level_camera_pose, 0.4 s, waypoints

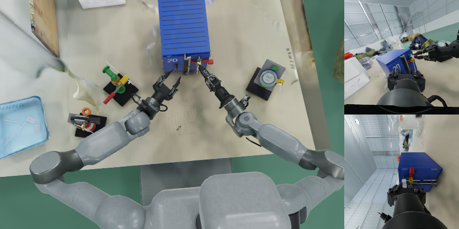R 111 1312 472, -61 -5 79, -1 100 6, 19. L 10 1324 443, 51 31 80, 74 33 -59, 44. Camera 1492, 0 98 20, 100 0 0
R528828368439495579499600506019 L503831361551531580574533441044

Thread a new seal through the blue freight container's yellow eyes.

R528828368439495579499600505014 L502831361551531580574533441045
